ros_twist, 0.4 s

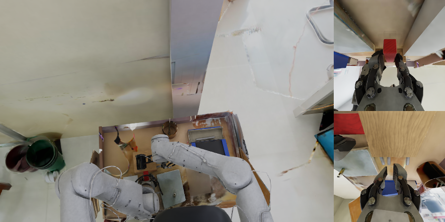R 421 26 59, 0 0 -100, 100 6 0, 16. L 335 112 49, 48 2 -88, -5 100 -1, 26. Camera 185 26 1280, 38 -3 -93, -8 -100 0

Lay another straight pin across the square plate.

right_twist: {linear: {x: -0.002, y: 0.002, z: -0.038}, angular: {x: 0.00, y: 0.00, z: -0.01}}
right_gripper: {position: 0.000}
left_twist: {linear: {x: 0.000, y: 0.000, z: 0.000}, angular: {x: 0.00, y: 0.00, z: 0.00}}
left_gripper: {position: 0.000}
